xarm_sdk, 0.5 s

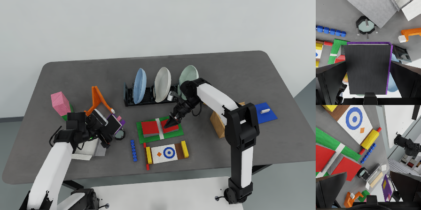R 299 -40 135, -36 70 -61, -64 29 71, 85. L 283 227 144, 48 -41 -77, 77 62 15, 72. Camera -85 25 878, 55 -3 -83, -6 -100 -1
right.set_servo_cartesian([299.2, -39.8, 134.9, 130.8, 20.4, -136.0])
right.set_gripper_position(814)
left.set_servo_cartesian([283.1, 226.6, 144.5, 169.0, 38.0, 121.7])
left.set_gripper_position(687)

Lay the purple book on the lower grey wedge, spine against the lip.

right.set_servo_cartesian([272.8, -58.5, 179.3, 103.7, 12.1, -165.2])
right.set_gripper_position(824)
left.set_servo_cartesian([289.7, 133.0, 182.2, 125.6, 46.1, 60.2])
left.set_gripper_position(548)
